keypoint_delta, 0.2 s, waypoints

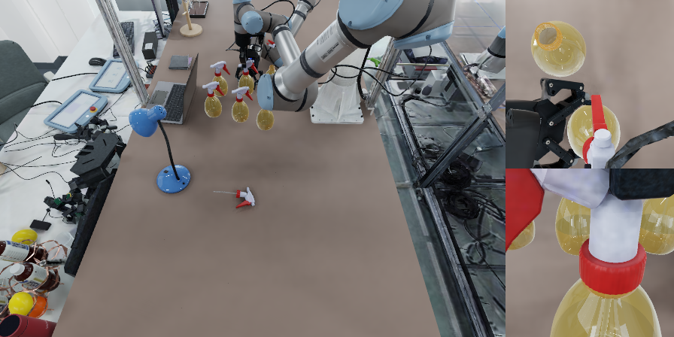R -45 984 1225, -23 59 -78, -96 0 28, 81. L -50 838 1224, 0 100 0, -9 0 -100, 17. Camera 1009, -1 82 58, 100 1 0

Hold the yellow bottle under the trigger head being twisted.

R500500500506500498494500502 L502500500502500518498500484
